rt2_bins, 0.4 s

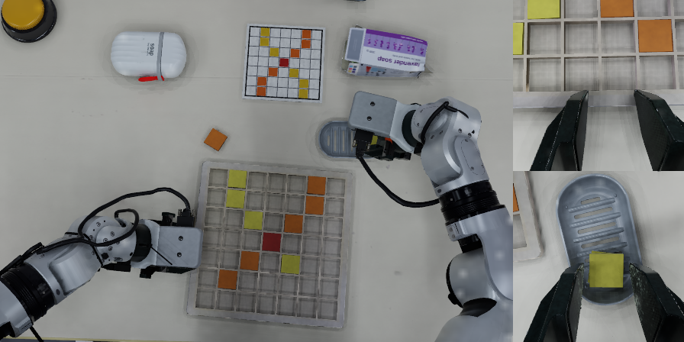R 343 -147 25, 10 43 -90, 97 -25 -1, 34. L 182 108 18, -7 -59 -80, -99 11 0, 34. Camera 141 3 864, 18 2 -98, -1 -100 -2

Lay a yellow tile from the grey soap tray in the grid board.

0 128 128 128 128 128 128 202 128 128 128 128 128 128 150
